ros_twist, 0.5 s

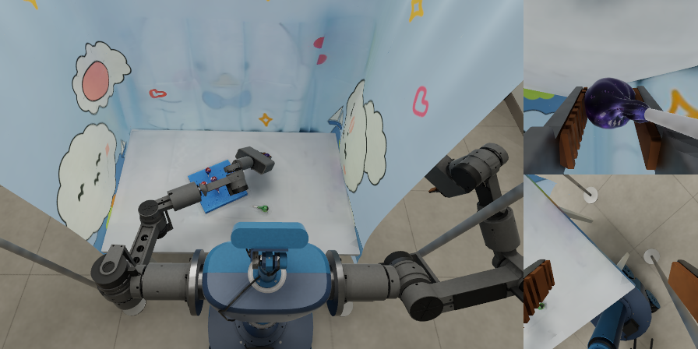R 300 -494 382, 30 1 -95, -67 -71 -22, 68. L 578 -16 98, 61 -45 -66, 59 80 0, 25. Camera -174 26 1229, 50 -2 -86, 0 -100 2

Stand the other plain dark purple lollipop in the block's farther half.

right_twist: {linear: {x: 0.000, y: 0.000, z: 0.000}, angular: {x: 0.00, y: 0.00, z: 0.00}}
right_gripper: {position: 0.068}
left_twist: {linear: {x: 0.002, y: 0.001, z: 0.006}, angular: {x: -1.25, y: 0.92, z: 1.34}}
left_gripper: {position: 0.010}
